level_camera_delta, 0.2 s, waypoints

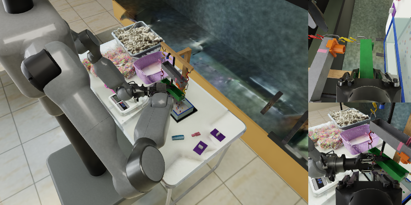R 21 860 766, -3 64 77, 100 0 4, 33. L 114 938 868, 100 -4 4, 4 100 -6, 41. Camera 1059, 0 77 63, 100 0 0

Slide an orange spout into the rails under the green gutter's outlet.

R500500500500500500499 L500500500500500500504
